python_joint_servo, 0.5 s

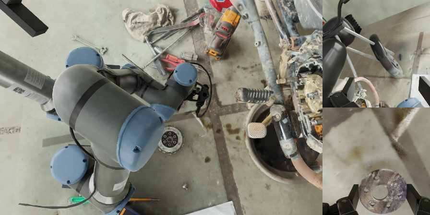R joints -31 -112 -132 -25 90 73, 334 136 46, 0 0 -100, -26 -97 0, 67. L joints -106 -53 -66 -83 72 40, 141 -100 950, 76 -54 -36, -65 -57 -51, 88. Camera 280 -185 1193, -2 24 -97, 100 7 0
right.servo_j([-0.544, -1.957, -2.305, -0.444, 1.563, 1.278])
right.gripper.move(0.067)
left.servo_j([-1.849, -0.927, -1.158, -1.445, 1.249, 0.693])
left.gripper.move(0.088)

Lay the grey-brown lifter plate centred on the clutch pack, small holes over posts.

right.servo_j([-0.567, -1.879, -2.383, -0.452, 1.569, 1.408])
right.gripper.move(0.026)
